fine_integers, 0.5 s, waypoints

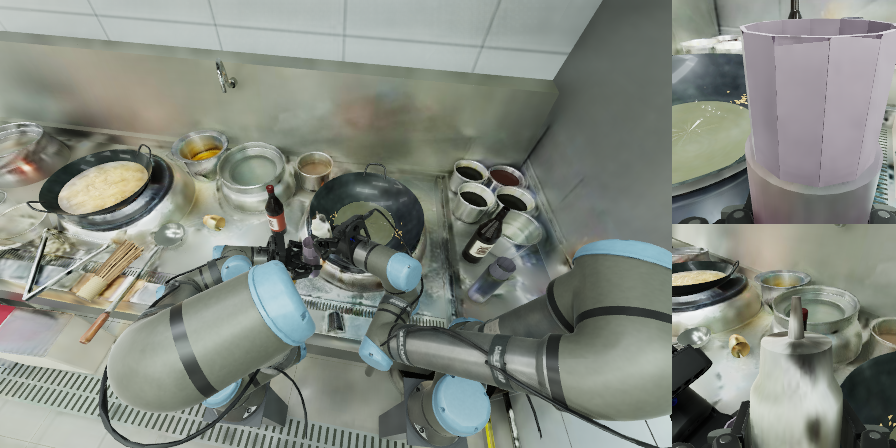R 385 84 363, 62 69 -38, 75 -67 0, 57. L 377 99 219, 29 -89 -34, -95 -31 0, 54. Camera -109 11 1011, 63 4 -77, 9 -100 2
38547,8361,36293,-20892,-9379,-14030,5664,37734,9869,21860,17257,-12596,12093,5437

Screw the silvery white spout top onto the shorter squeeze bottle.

37184,11703,34846,-18637,-8356,-16136,1596,37752,9891,21841,17256,-12598,12097,1515
